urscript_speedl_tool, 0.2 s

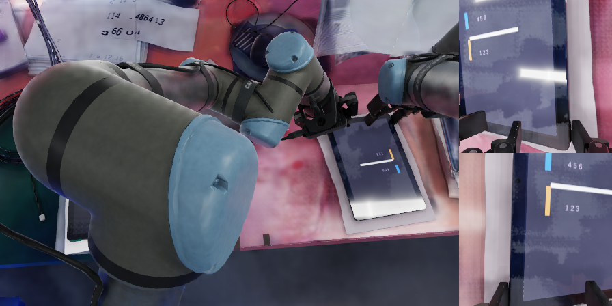R 356 796 500, -32 95 -8, -91 -33 -24, 74. L 247 792 485, 47 88 4, -88 47 -9, 52. Camera 826, 0 89 46, 100 0 0

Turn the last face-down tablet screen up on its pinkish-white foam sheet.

speedl(in_tool([0.000, -0.004, 0.010, 0.00, 0.00, 0.00]), a=5) # right
rq_move(41) # right
speedl(in_tool([0.000, 0.004, 0.008, 0.00, 0.00, 0.00]), a=5) # left
rq_move(106) # left
